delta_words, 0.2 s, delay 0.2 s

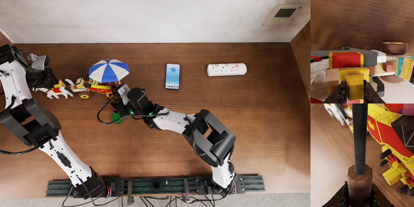R -170 764 328, -81 46 37, 55 35 76, 16. L -442 735 417, 19 93 31, 97 -23 10, 19. Camera 860, 1 92 39, 100 -1 0

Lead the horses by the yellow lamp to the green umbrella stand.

R left 11 near 9 tipaway 3 ccw 3 tipleft 1 close 16 L tipaway 0 close 19
